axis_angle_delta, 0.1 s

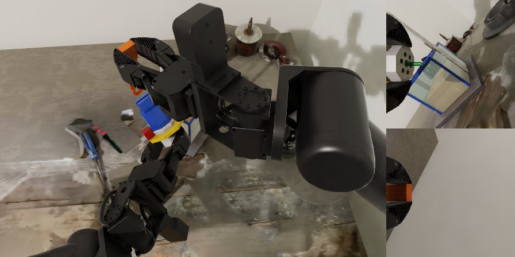R 486 214 409, 57 80 -21, 81 -58 0, 26. L 481 160 156, 95 -9 -30, -10 82 -57, 52. Camera 150 59 777, 50 8 -86, 15 -99 0

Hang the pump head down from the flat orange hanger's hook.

right position: 0.0 0.0 0.0; rotation: -0.33 0.84 -0.44 0.1; gripper: 0.0
left position: 1.2 1.5 0.6; rotation: 0.88 -0.46 0.16 15.8; gripper: 1.1
